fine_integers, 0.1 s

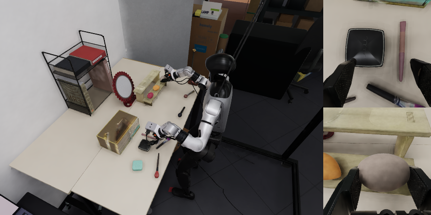R 419 -238 89, 85 3 -52, 3 -100 0, 53. L 284 274 55, 59 2 -80, 5 -100 2, 74. Camera -14 859 974, 26 -65 -71, -93 -37 0
41854,-23820,8942,-27298,-468,-15258,5295,28409,27409,5502,29827,903,9810,7362

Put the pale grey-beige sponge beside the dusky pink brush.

41038,-22140,10623,-26985,-1043,-15169,4196,28337,30920,6380,29627,2095,11447,7384
